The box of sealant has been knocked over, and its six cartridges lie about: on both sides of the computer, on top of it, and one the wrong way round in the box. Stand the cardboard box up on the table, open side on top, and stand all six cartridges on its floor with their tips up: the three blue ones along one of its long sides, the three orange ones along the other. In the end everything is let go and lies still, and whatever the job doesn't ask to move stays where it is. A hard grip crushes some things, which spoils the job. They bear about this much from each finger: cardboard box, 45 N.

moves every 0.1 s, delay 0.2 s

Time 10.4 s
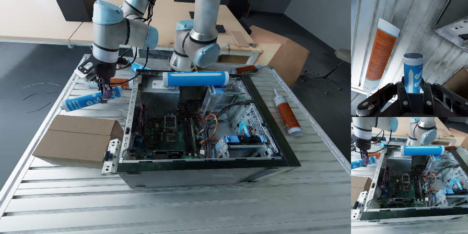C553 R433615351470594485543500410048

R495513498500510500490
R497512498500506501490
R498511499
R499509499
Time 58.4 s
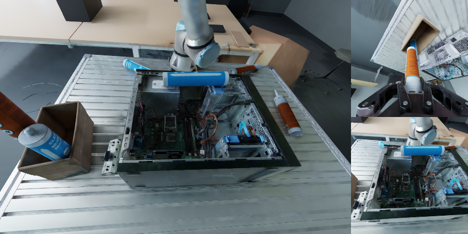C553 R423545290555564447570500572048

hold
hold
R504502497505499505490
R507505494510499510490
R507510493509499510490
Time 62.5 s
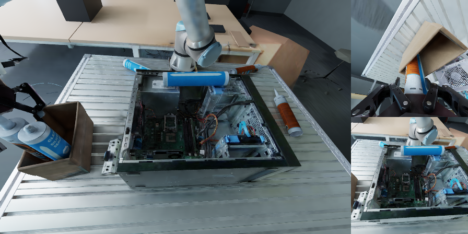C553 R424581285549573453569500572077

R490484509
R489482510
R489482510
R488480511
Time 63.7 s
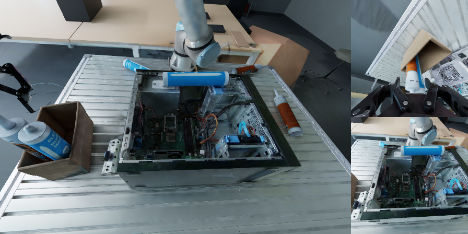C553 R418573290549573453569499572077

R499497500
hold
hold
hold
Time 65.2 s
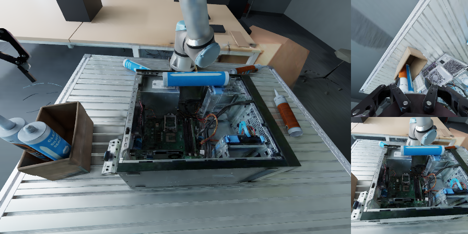C553 R414564313539589477574485566077

R497491518506502503500
R498496508503501501500
R499498504
R500499502
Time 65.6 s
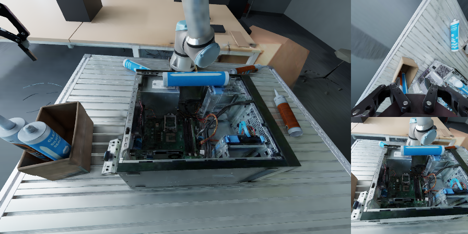C553 R413560320534593486576482562077

hold
hold
hold
hold
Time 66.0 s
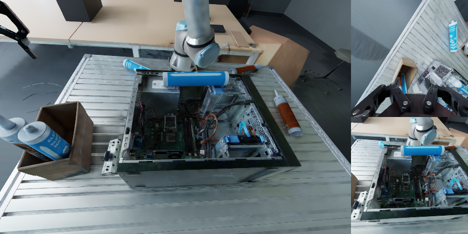C553 R413560321534593486576481562077

R505501498500499501500
R518502493502496502500
R538503487505493503500
R564505481509488505500
R589506478512483508500
R613507478515478512500
R632507482517474516500
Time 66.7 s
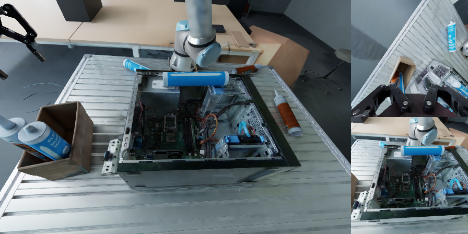C553 R423561318532594493572480566077

R606506488513479513500
R615506496514477516500
R622506505513475519500
R635505515513471524500
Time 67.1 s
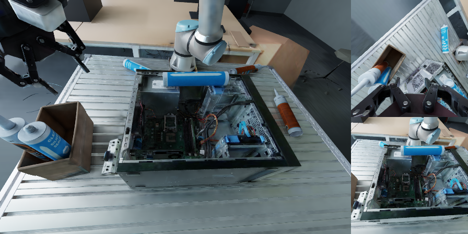C553 R451562313521597511561479576077

R608504515510476520500
R611504524508474523500
R609503533506473525500
R613502542504470528500
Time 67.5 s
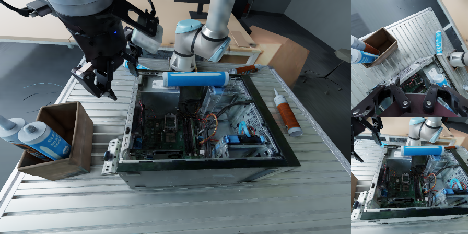C553 R480563316500597523547480586077

R612501551502468531500
R604500556499467531500
R592500558496468530500
R578499556493470528500
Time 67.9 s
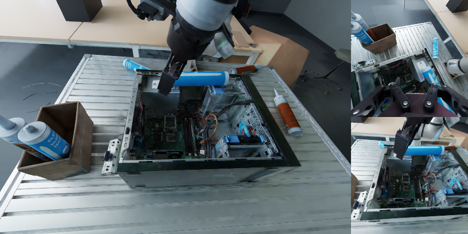C553 R507563326472593523528485595077

R565499552492473524500
R551499546491477520500
R539499538492481516500
R527499528494486511500
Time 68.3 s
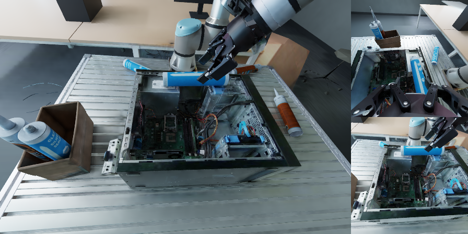C553 R526563339447585508507494600077

R517500518496491507500
R509500510497495504500
R505501505498497502500
R502501503
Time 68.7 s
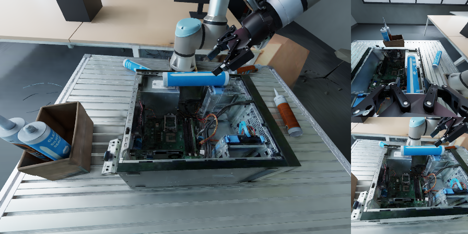C553 R532562345440580498496499600077

R501501501
hold
hold
hold
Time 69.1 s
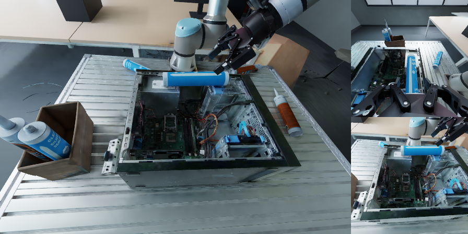C553 R533562346439579496495500600077

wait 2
R501506500
R501512500
R502518500
R501516500
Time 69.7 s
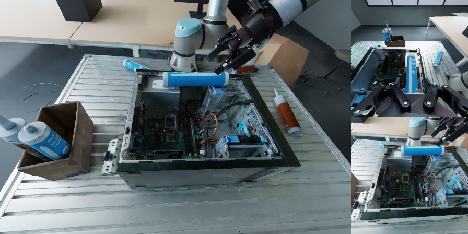C553 R533563346439579496494501600077

R502518500
R502519500
R502522500
R502518500
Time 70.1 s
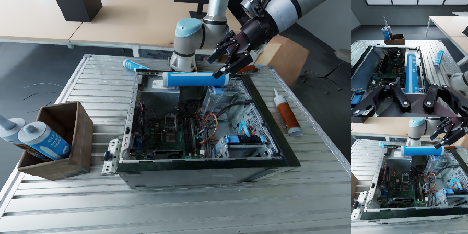C553 R533567346439579496495500600077

R501519500
R501519500
R501520500
R500518500
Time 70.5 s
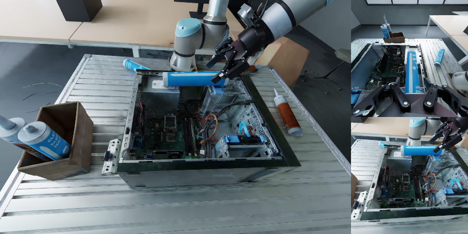C553 R533572346439579496495500600077

R500515501501501500490
R500513501501501500490
R500508501501501500479
R500505500500500500479
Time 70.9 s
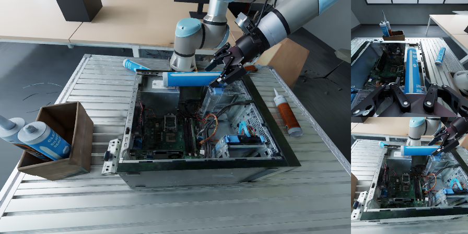C553 R533576346439579497495500600077

R500502500500500500478
R500500500500500500483
R500499500500500500482
R500498500500500500488
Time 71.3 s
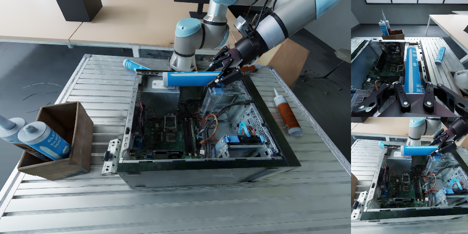C553 R533577346439579497495500600055

R500496500500500500484
R500495500500500500487
R500489500500500500489
R500484499500500500489
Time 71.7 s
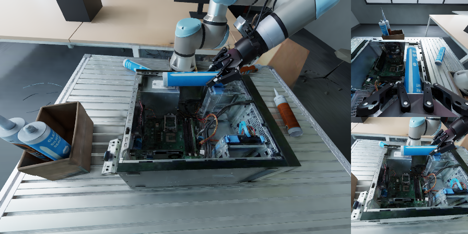C553 R533576346439579497495500600048

R500480499500500500489
R500477499
R500475499
R500479500
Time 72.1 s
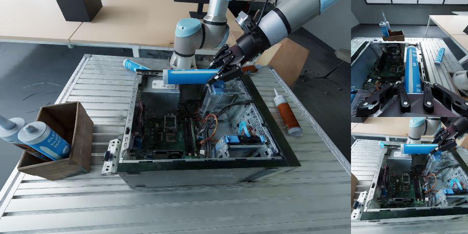C553 R533573346439579497495500600048

R500484500
R500490500
R500494500
R500496499
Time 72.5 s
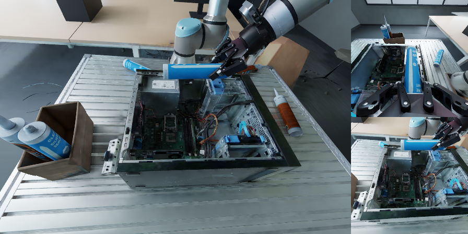C553 R533569346439579497495500600048

R500497499
R500498499
hold
hold
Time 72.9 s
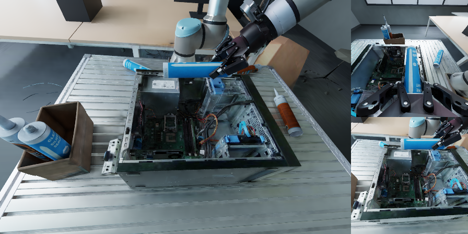C553 R533568346439579497495500600048

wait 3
R497498498498503499490
R487489494494511495490
R473475487488521489490
R457458480481533483490
R442442477474542478490
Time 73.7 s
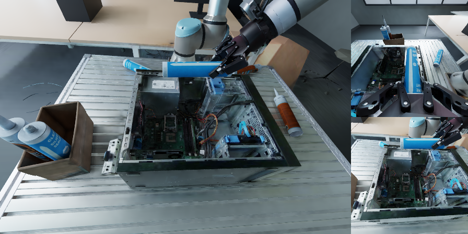C553 R532566345441580498500503600048

R429428477468549476490
R423418480465551476490
R422415486465549479490
R430420492468543483490
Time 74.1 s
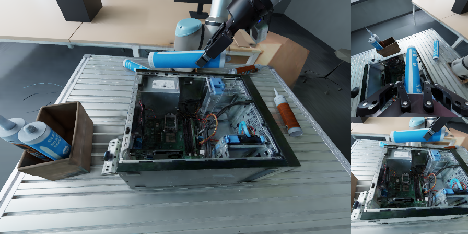C553 R517552339456590498537521591048

R445436497475533488490
R464456499483522492490
R479474500490513495490
R490487500495507498490
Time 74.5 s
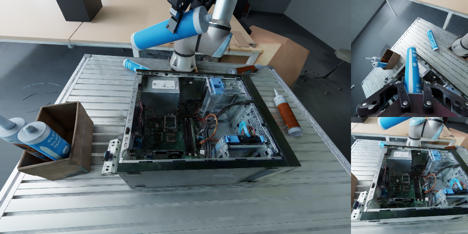C553 R501534337466593488568533566048

R495494500497503499490
R498497500
hold
hold
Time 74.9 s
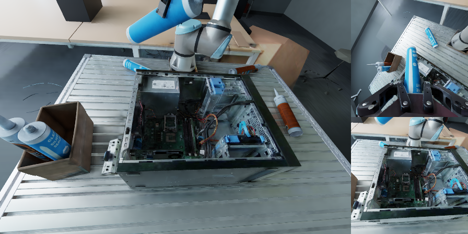C553 R499531337467593486572535560048

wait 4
R499503497500501499490
R492508486496505496490
R482514470491510492490
R467521452484517488490
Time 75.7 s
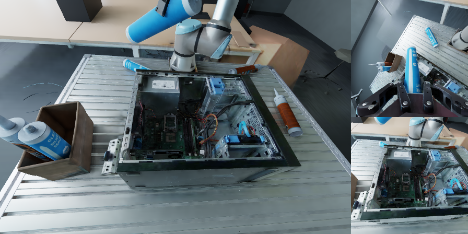C553 R499531337467593485572535559048

R451527436478523483490
R433531425472528480490
R416533419468531477490
R400532421464533476490
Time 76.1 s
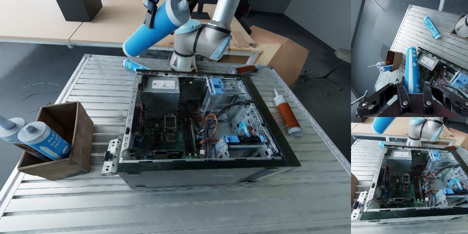C553 R490536325474594476584534543048

R418524441472526481490
R410521449471525482490
R404518459470524482490
R396516466468525482490
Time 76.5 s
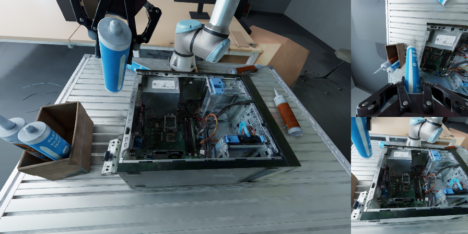C553 R469543307483588457596525512048

R393514476468524483490
R400511486470521485490
R415509495475517488490
R437506500481512491490
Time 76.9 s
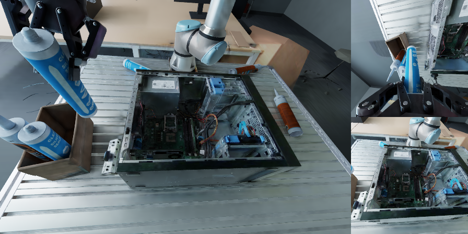C553 R445547299484577438599511487048

R459504502488508494490
R476503502493504497490
R488502501496502498490
R494501500
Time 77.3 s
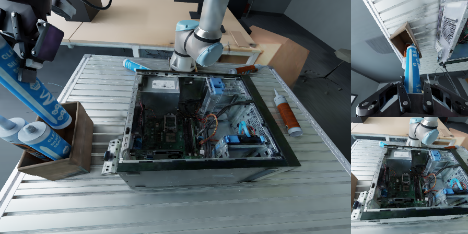C553 R430548299482568429597501477048

R497501500
hold
hold
hold
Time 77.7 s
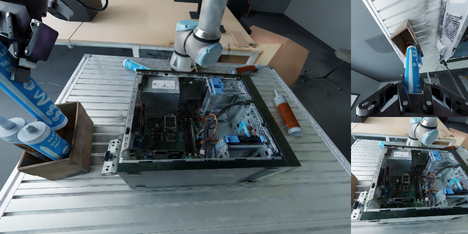C553 R429548299482567428597500476048

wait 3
R500502495
R499504490
R499509490
R499513491
R499518494
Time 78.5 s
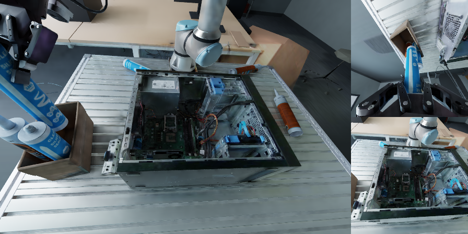C553 R429549298483567428597499476048

R499521497
R500522498
R501522499
R501523499
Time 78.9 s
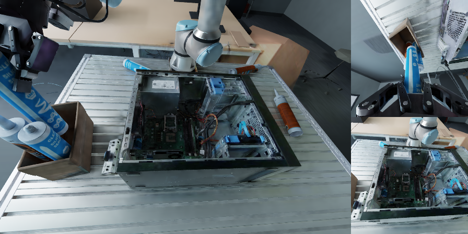C553 R428553296483567428597500476048

R502523499
R502524499
R502524499
R502525499
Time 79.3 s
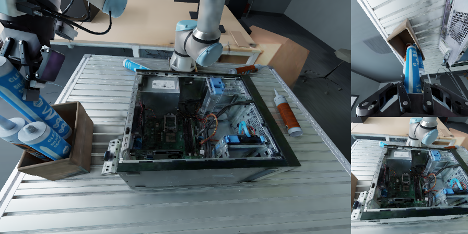C553 R429559296483567428597500476048

R502520499
R502520499
R502520498
R502522498
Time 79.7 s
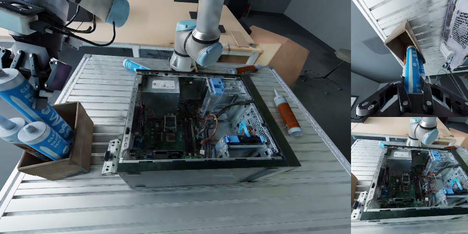C553 R429564296483567428597500476048

R502523498
R502524499
R502525499
R501520499
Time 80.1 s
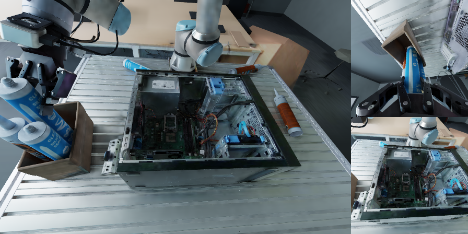C553 R429570296483567428597500476048

R502520498
R504520497
R505521496
R506522496
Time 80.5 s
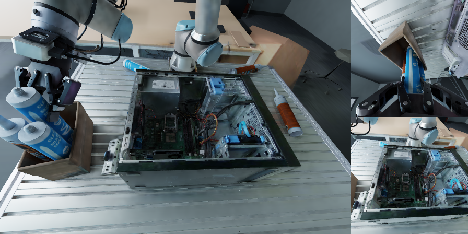C553 R430575295482567428597500476048

R505522496
R504521497
R502518498
R502514499
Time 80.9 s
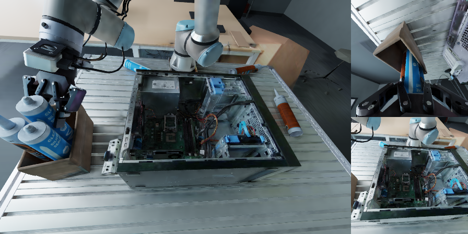C553 R431580294483567428597500476048

R501510500
R501507500
R501505500500500501529
R500504500500500501529
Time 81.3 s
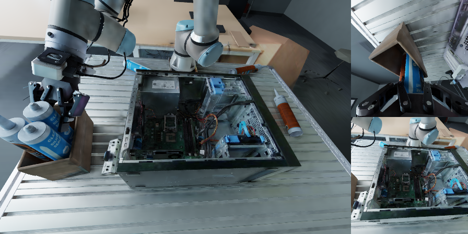C553 R431583294483567428597500476048

R500503500500500501529
R500502499500500500529
R501496503501500500525
R503491507501499500509
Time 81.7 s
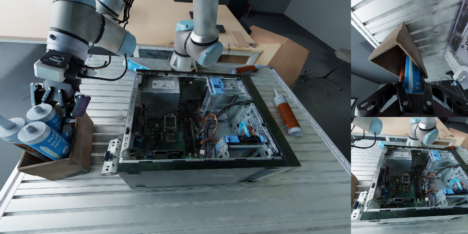C553 R431584294482567428597500476067

R503486510
R503482513
R503485511
R503484511
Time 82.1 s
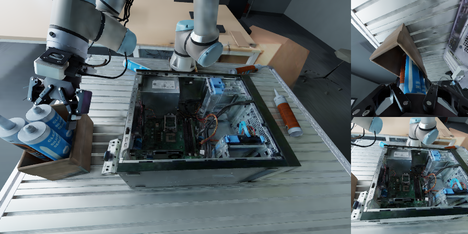C553 R431582296483567428597500477077

R503483512
R504482513
R504481514
R503484512
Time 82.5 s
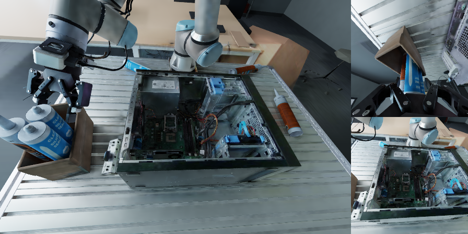C553 R432578299483567428597500477077

R503484512
R503483512
R504482513
R504481514
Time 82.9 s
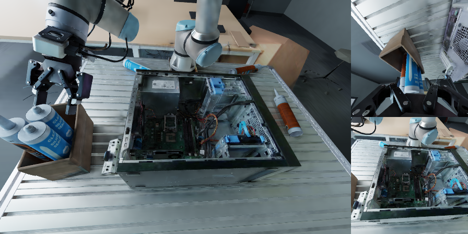C553 R433574302483567428597500477077

R503484511
R502489508
R501493505
R501496503
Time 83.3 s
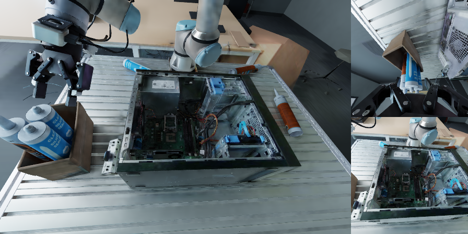C553 R434570304483567428597500477077

R501498502
hold
hold
hold
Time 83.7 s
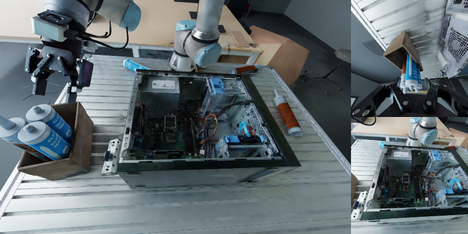C553 R434569305483567428597500477077

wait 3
R505496498500499501500
R522486494503495503500
R547472489506490507500
R578455487510483512500
R608439491513476517500
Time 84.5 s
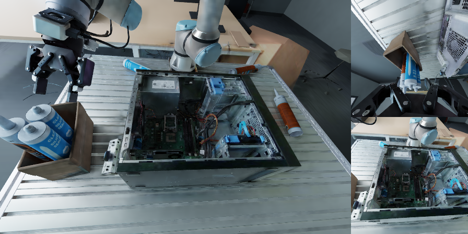C553 R437568305483568429598502479077

R592448495511479514500
R611440506512475517500
R626435521513471520500
R603448520511476517500
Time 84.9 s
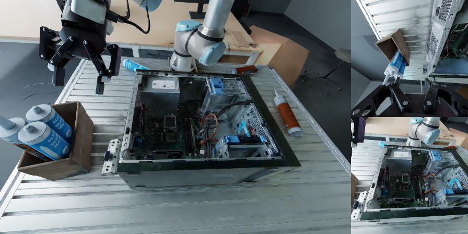C553 R459555302487573433599515497077

R617443536512472520500
R622444552512470521500
R597456546510476517500
R599456559510475518500
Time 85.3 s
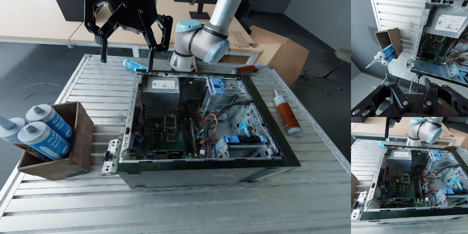C553 R487541308490578438593529521077

R591460566509475518500
R582465568508477517500
R565472559506481514500
R543481542504487510500
